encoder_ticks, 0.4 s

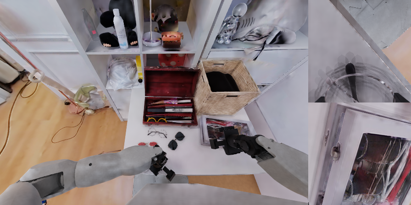R joints 30 -63 7 136 45 -36 65, 325 -302 177, 34 -2 -94, 93 14 33, 80. L joints 23 41 -81 -115 -47 32 81, 206 44 19, -17 0 -98, -73 68 13, 51. Torso joints -248. Base. Head 0 58. Camera 160 60 804, 53 0 -85, 0 -100 0
2386,1334,2126,3593,2558,1637,2784,80,2314,2511,1125,734,1518,2415,2968,51,-248,0,0,2048,2048,2703

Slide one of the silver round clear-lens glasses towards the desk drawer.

2386,1334,2126,3593,2558,1637,2784,79,2332,2435,1110,772,1490,2440,2995,46,-248,0,0,2048,2048,2703
